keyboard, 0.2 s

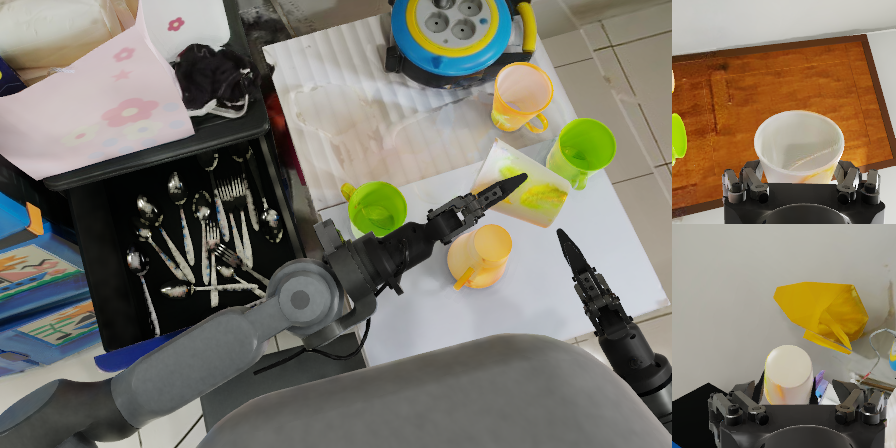R 268 732 198, -50 -28 82, 23 87 44, 88. L 209 712 262, 86 -22 47, -12 -97 -23, 76. Camera 982, 0 96 28, 100 0 0

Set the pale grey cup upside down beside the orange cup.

R> a11 r6 w18 L> x11
